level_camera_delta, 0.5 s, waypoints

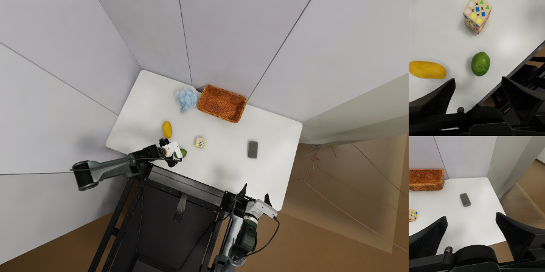R 244 818 -106, 38 57 73, 90 -4 -44, 100. L -185 956 91, 21 97 11, 42 1 -91, 100. Camera 1081, 0 98 19, 100 0 0

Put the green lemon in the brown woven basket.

L531596502498503499500
